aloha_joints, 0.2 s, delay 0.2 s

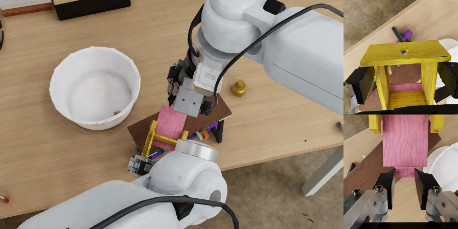R joints 61 70 -91 71 38 24 -70, 576 -30 239, 9 25 -96, 46 85 26, 25. L joints -82 -73 99 -113 9 -31 50, 459 40 211, 43 5 -90, 44 86 26, 75. Camera 181 80 1010, 44 -11 -89, -24 -97 0
[-1.426, -1.274, 1.736, -1.967, 0.148, -0.540, 0.873, 0.74, 1.073, 1.223, -1.580, 1.237, 0.660, 0.417, -1.227, 0.25]

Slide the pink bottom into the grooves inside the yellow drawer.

[-1.429, -1.278, 1.735, -1.957, 0.151, -0.530, 0.877, 0.34, 1.104, 1.227, -1.597, 1.337, 0.689, 0.385, -1.180, 0.00]
